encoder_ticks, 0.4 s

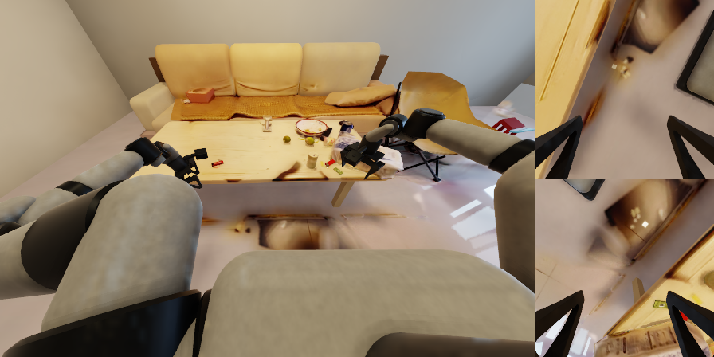R joints -37 68 -30 -108 -14 -17 -89, 487 -274 170, -6 6 -100, 79 61 -1, 89. L joints -10 72 -4 -111 7 31 -72, 503 357 110, 15 -33 -93, -91 -41 0, 89. Torso joints 280. Base. Camera 63 61 565, 69 0 -72, 0 -100 -1
1629,2820,1711,819,1894,1858,1034,89,1933,2872,2001,785,2130,2401,1223,89,280,0,0,2048

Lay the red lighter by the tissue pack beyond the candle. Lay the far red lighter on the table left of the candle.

1629,2820,1711,819,1894,1858,1034,89,1933,2872,2001,785,2130,2401,1223,89,280,19,0,2048
